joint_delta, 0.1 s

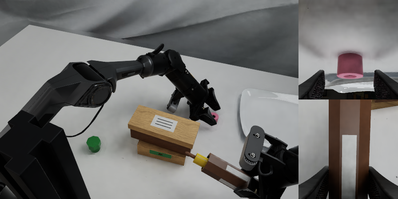R joints 1 78 -35 34 53 -101, 199 -193 115, 6 45 -89, 99 -14 -1, 42. L joints -22 155 -129 -50 57 -94, 445 -106 30, -2 -71 -70, 100 -2 -1, 58. Camera -100 -86 616, 66 23 -72, 32 -95 0

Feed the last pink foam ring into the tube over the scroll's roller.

R500500500500500500489 L498494512499489506501
